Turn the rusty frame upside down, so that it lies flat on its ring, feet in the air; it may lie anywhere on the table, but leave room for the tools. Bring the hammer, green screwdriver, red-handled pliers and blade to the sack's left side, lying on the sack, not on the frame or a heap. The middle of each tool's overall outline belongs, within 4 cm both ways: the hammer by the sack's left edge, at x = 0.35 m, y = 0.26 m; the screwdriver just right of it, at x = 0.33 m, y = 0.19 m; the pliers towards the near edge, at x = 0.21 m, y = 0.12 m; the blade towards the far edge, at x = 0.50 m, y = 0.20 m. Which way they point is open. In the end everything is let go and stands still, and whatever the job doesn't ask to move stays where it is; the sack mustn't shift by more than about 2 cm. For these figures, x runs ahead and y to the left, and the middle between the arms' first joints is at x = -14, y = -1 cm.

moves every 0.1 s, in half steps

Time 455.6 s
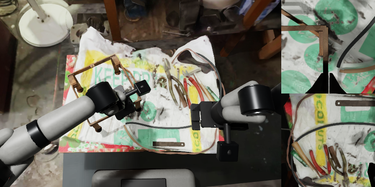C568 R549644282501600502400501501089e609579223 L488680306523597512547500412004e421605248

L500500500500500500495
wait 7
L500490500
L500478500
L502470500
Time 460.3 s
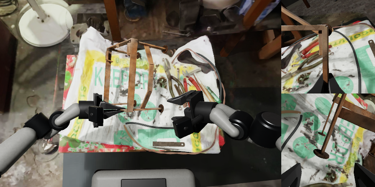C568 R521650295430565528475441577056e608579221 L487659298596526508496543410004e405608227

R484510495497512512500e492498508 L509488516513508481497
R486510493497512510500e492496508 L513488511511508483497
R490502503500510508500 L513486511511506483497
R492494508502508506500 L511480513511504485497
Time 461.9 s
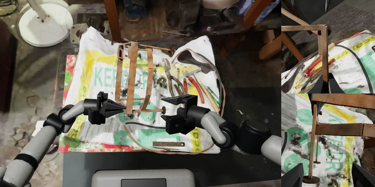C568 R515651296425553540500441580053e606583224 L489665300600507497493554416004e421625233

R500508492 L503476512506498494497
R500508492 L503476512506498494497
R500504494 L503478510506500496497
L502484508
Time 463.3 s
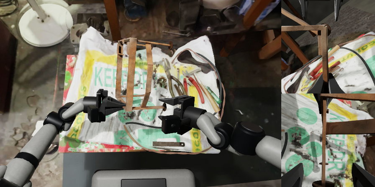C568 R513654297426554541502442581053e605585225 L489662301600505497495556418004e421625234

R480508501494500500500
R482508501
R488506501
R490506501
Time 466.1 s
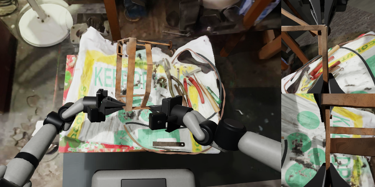C568 R506659299427556539503445583003e602592231 L489662301600505497495557418007e421625234

L502498500500500500532
L500504498498500502525
R492486500 L496514494496500502506
R492486500 L498516492
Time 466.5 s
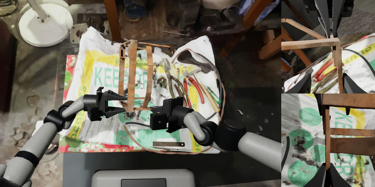C568 R507661299428557539503446584004e602592231 L489660302600504497496558419034e421624234

R492486500 L498514494
R496490500 L498512494
R498494502 L486510495
L476504497
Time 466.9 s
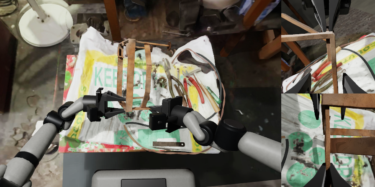C568 R506659299427556539503445584004e602592231 L488661302600504497495557418034e421625234

L472502500
L470500502
L468500502
L470498504
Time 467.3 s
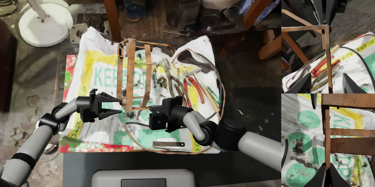C568 R506659299427556539503445584004e602592231 L483662301600504497495556417034e420624234

R502500506505496490497 L470496504
R507500512513492481497 L470496504
R505498512515492479497 L470496504
R503498512515490479497 L470498500
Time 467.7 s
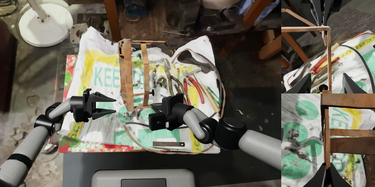C568 R508659301432561541493439579004e601590232 L478661301600504497495556418034e420623234

R503500514519488475497 L468498498
R503500514513492481497 L476500499
R505500516513492479497 L482502495498498504500
R507504518519488473497 L483502491496496506500
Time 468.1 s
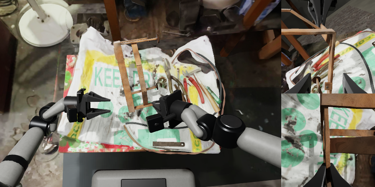C568 R509659303438566542477433571004e601588233 L473661301600505499496557418034e417621233

R511506523522488469497 L483502487491492519500
R514506529522490469497 L491508480484490531500e434438462
R516508531522490469497 L491506478482490537500e432424462
R516508531522488469497 L487502481484488535500
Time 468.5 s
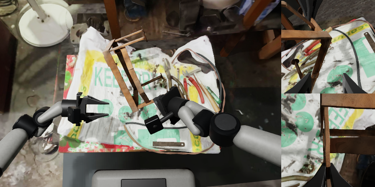C568 R511660307448571547457430557004e599587236 L473662298597524505493546411034e407610227

R516508531522488471497 L495510474482488535500
R518508533522490471497 L501508474482488535500
R518510535524492469497 L501504476484488535500
R518510535524492469497 L499500478486488535500
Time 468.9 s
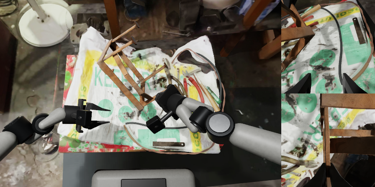C568 R514663311458573553438434542004e597586238 L474665293588547508492531405034e400596223

R511504525515496481497 L497500486491494523500
R512504527515496481497 L499498486491494521500
R516508533521494475497 L501506482485490527500
R513506527515496481497 L505498484491494519500
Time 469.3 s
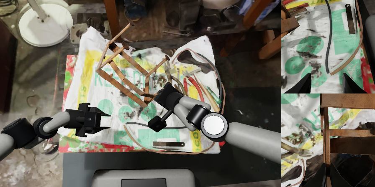C568 R516665315465573558427440531004e595586241 L474666289579561507494520402034e398587221

R511506525515496483497 L501496490493494520500
R514506533521492477497 L499506482488490529500
R512506527517496481497 L507496484491494521500
R513506527517498481497 L505494490493494518500
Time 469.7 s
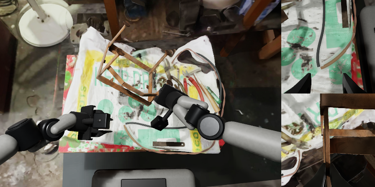C568 R517667318470572563418447521004e593587242 L475667286568573506497511401034e398582221

R512504535521494477497 L499504486489490527500
R512504531517496481497 L507498484491494519500
R512504529517496481497e492516506 L509494487493494518500
R512506531521494477497e490518509 L507502484487492525500
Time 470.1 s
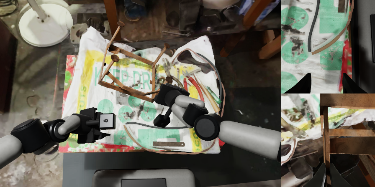C568 R519669322476568569410458510004e591588244 L473669283554584504503502400034e398580222

R512510527517498483497 L515498483491496519500
R511512525515498483497 L516492497498500506500
R510512530519494479497 L504494502
R508508528517496481497 L502496502e504488506
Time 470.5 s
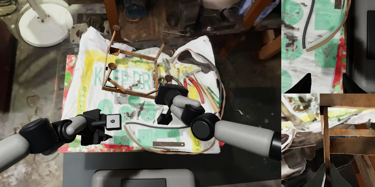C568 R520672325481565574404470501004e589591246 L475669281550587502504499400034e399580223

R508506530519496481497 L504496502e504486508
R508504534521494479497 L502496508
R508504530519496483497 L502496506
R508504530519496483497
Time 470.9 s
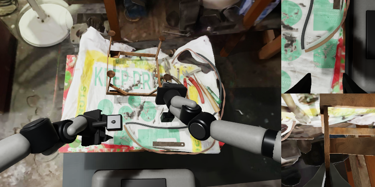C568 R521675329484559579402484492004e586593249 L475669281550587502504500400034e399579224

R506506532521496481497
R506506530519498483497
R504508528519496485497
R502512528521494483497
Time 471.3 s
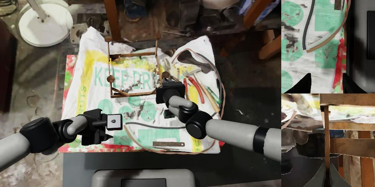C568 R522678334487552584401499485003e583595251 L475668281550587502504500400034e400579224

R503512524519496483497
R501516514512502493498 Le504488504
R501518510508504500498 Le504488506
R502520508504504502498 L498496504
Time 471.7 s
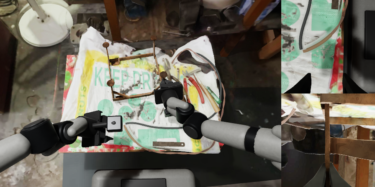C568 R521682335487548587402505482003e579599252 L475669280550587501504499400034e400578224

R504524504 L500496504
R508530502
R510526499 L500502496
R512524497
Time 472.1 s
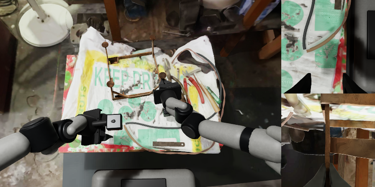C568 R521685336486548587402505482003e578601252 L475668281550587502504500400034e400578225

R512516497502506500532
R512512499502506500532
R510508499500504500525
R512508499500504498506
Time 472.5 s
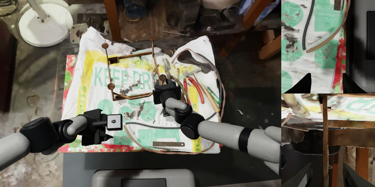C568 R520685336486547587402504482034e578602252 L476668281550587502504500400034e400577225

R514510499
R514512497
R512510497
R507500486
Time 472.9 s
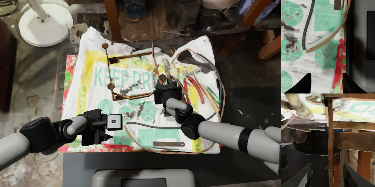C568 R521686336488547587401505484034e578602252 L475668281550587502504500400034e400577225

R507492478
R503490476
R513488483
R515484483
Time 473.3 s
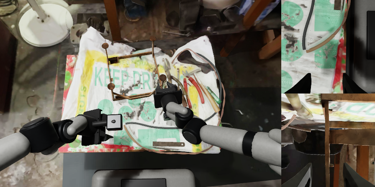C568 R521684332488547587401504484034e580601251 L475668281550587502504500400034e400577225

R511488477
R511492487
R514494491
R513494489
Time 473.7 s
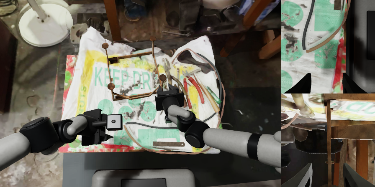C568 R522683329488547587401504484034e582599250 L475668281550587502504500400034e400577225

R513496485
R513496487 Le504490504
R513494489 Le504490506
R511494489 L498498506
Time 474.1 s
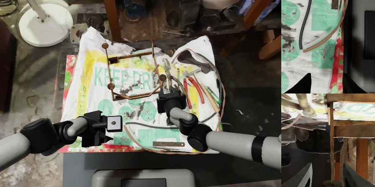C568 R524682327488547587401504484034e583598249 L475669280550587501504499400034e401576225

R512496491 L500496506
R510496493
R510496493
R510496491
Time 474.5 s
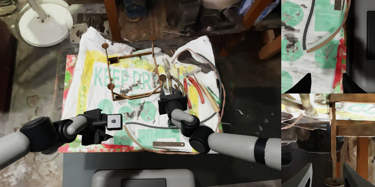C568 R525682325488547587401504484034e584597248 L475668282550587502504500400034e401576225

R512498491
R512496491
R512496491
R512496491
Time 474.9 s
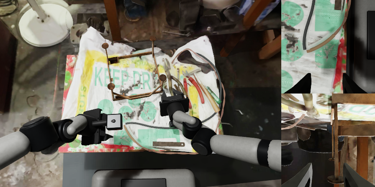C568 R526682324488547587401504484034e585596247 L475668281550587502504500400034e401576225

R512496491
R510496491
R510496491
R510498493
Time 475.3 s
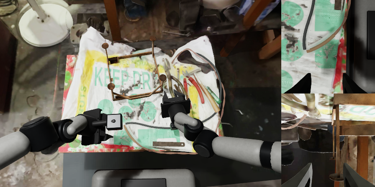C568 R527681322488547587401504484034e586595247 L475668281550587502504500400034e401576225

R508498498
R504498500e496492504
R504498500e496492506
R506498502
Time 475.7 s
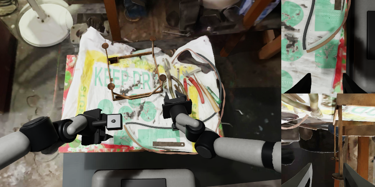C568 R528681322488547587402505483034e586594247 L475668281550587502504500400034e401576225

hold
hold
hold
hold
hold
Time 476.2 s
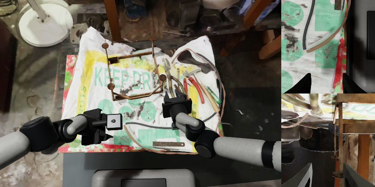C568 R528681322488547587401505484034e586594247 L475668281550587502504500400034e401576225

hold
hold
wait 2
R504506504500498498500e498500502
R519520511495492488500e496496504
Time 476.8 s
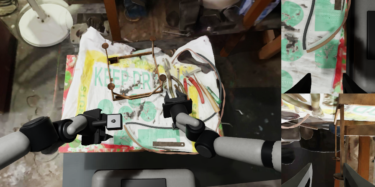C568 R529682323488548587402507483034e586594247 L475668281550587502504500400034e401576225

R539536522487482479500e496488506
R564548531480476471500e495482510
R590548537474478467500e493478512
R610542534466482468500e491474515
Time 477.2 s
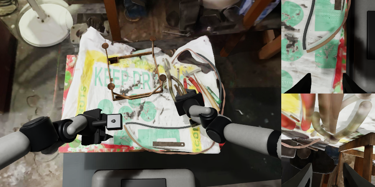C568 R544693327487564576409522466034e585591249 L475668281550587502504500400034e401576225

R622532525462488472500e491474515
R629516517459494478500e489474515
R620502503459500484500e491474513
R602488498465504490500e491478511
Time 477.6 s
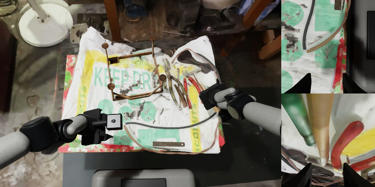C568 R570696328497584554413524456034e583586252 L475668281550587502504500400034e401576225

R574484496474506495500e492484508
R540488496484506499500e494490506
R510494499492502500500e498496502
R494498498
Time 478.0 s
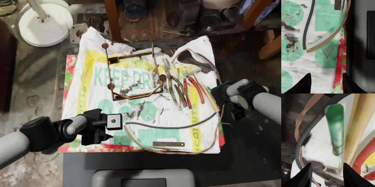C568 R578694328500589546412522458034e582584253 L475668281550587502504500400034e401576225

R492500500
R496504496
R496504494
R496504494
R498502496
